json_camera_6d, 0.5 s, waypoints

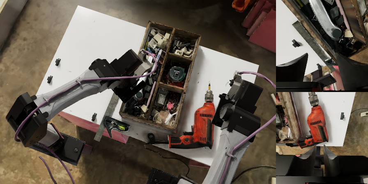R 269 89 928, 10 -7 99, 94 34 -7, 18. L -54 -8 1042, 29 10 95, 62 74 -26, 73. Camera 1112, 0 -23 -97
{"right": {"position": [0.269, 0.089, 0.928], "rotation": [0.328, -0.939, -0.103, 0.939, 0.336, -0.074], "gripper": 0.018}, "left": {"position": [-0.054, -0.008, 1.042], "rotation": [0.726, -0.671, -0.150, 0.624, 0.735, -0.264], "gripper": 0.073}}

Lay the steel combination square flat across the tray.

{"right": {"position": [0.269, 0.089, 0.928], "rotation": [0.328, -0.939, -0.103, 0.939, 0.336, -0.074], "gripper": 0.018}, "left": {"position": [-0.123, 0.061, 1.042], "rotation": [0.361, -0.932, -0.032, 0.922, 0.362, -0.137], "gripper": 0.073}}
